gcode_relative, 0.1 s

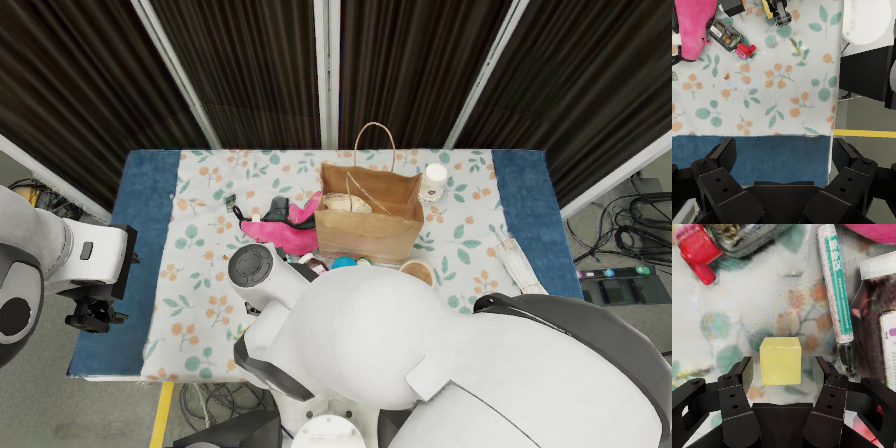R 349 97 34, 0 0 -100, 34 -94 0, 54. L 329 307 302, 0 0 -100, -100 0 0, 85. Camera 200 -37 872, 38 1 -92, 0 -100 -2

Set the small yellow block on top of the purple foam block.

T1 G91 G1 X-0.2 Y0.0 Z-0.5 A0.0 B0.0 C0.0 S54.4
T2 G91 G1 X0.0 Y0.0 Z0.0 A0.0 B0.0 C0.0 S85.0
